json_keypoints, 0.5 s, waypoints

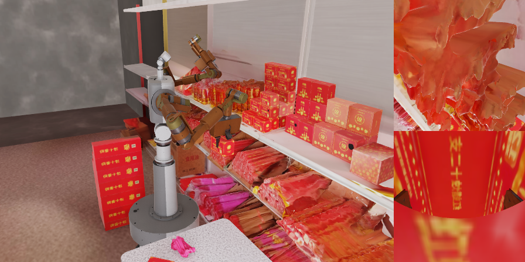R 303 -588 540, -5 16 -99, -94 -35 -1, 56. L 449 426 761, 64 0 -77, 77 -1 64, 84. Base. Camera -39 -1968 1127, 14 93 -34, 99 -15 0
{"right": {"points": [309.2, -607.2, 658.0, 338.7, -574.6, 540.0, 267.2, -601.1, 539.4]}, "left": {"points": [372.6, 425.4, 852.8, 489.4, 425.0, 793.9, 409.5, 426.1, 727.3]}, "base": [0.0, 0.0, 0.000]}

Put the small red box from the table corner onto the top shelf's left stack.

{"right": {"points": [309.1, -607.2, 658.2, 331.8, -577.3, 540.1, 274.1, -598.6, 539.7]}, "left": {"points": [372.4, 426.1, 852.8, 489.1, 425.6, 793.8, 409.2, 426.7, 727.3]}, "base": [2.4, 25.0, 0.038]}
